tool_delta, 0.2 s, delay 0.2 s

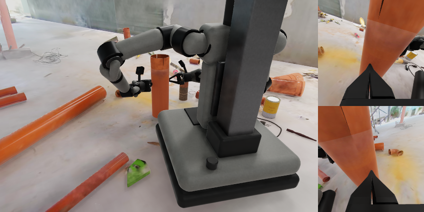R 62 501 1215, -97 20 10, 15 24 96, 0. L -50 500 1149, 54 21 82, 84 -24 -49, 0. Camera 739, 0 49 87, 100 1 0

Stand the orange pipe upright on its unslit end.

R509478504507505499500 L511520513495506501500
